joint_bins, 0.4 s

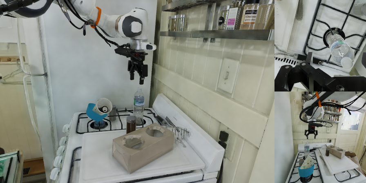R joints 16 25 4 -85 -1 111 13, 649 227 265, 1 1 -100, -11 99 1, 86. Camera 253 -545 510, 44 84 -32, 89 -45 5

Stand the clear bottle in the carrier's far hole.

132 144 128 152 127 120 132 254
